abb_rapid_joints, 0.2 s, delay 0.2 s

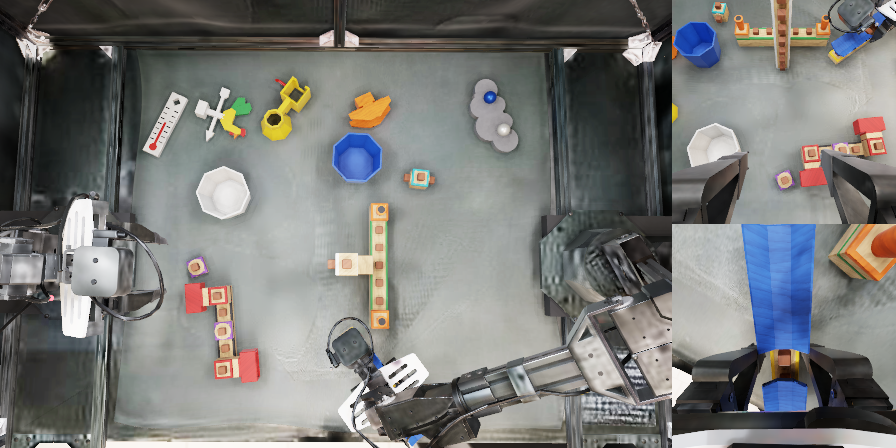R joints 27 26 4 0 59 82, -205 -75 32, -1 0 -100, 58 -82 -1, 35. L joints -5 -48 39 4 63 -6, -6 236 270, 0 -58 -82, -100 0 0, 55. Camera -8 10 864, 10 -1 -100, 1 -100 1
T_ROB_R: MoveAbsJ [26.7,25.8,4.0,-0.4,58.5,81.7], vmax, fine, tool0;
T_ROB_R: g_MoveTo 35.0;
T_ROB_L: MoveAbsJ [-5.0,-48.2,39.0,4.1,63.3,-6.4], vmax, fine, tool0;
T_ROB_L: g_MoveTo 54.9;

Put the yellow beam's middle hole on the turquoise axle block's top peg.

T_ROB_R: MoveAbsJ [27.7,16.8,0.6,-0.5,71.5,89.8], vmax, fine, tool0;
T_ROB_R: g_MoveTo 17.2;
T_ROB_L: g_MoveTo 55.2;
